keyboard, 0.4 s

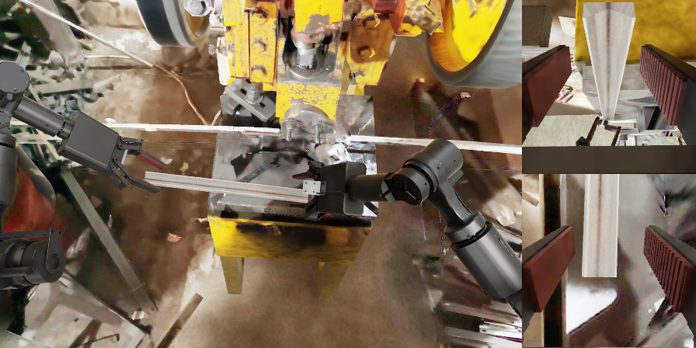R 82 902 483, -40 82 42, 9 -42 90, 55. L -239 914 525, 71 70 -9, 13 0 99, 54. Camera 935, 0 86 50, 100 0 0

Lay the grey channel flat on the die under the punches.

R> z2 L> x41
